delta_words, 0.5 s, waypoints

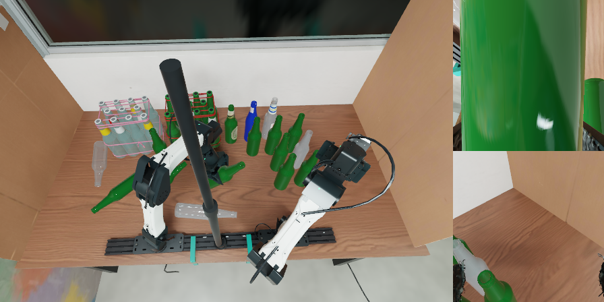R 371 603 384, 61 38 70, 75 0 -66, 91. L -23 830 422, 45 81 -36, 44 15 89, 66. Camera 1008, -1 84 55, 100 1 0

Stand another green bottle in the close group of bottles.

R right 0 tipaway 0 close 1 L right 155 up 1 away 21 tipnear 9 cw 6 tipright 28 close 41
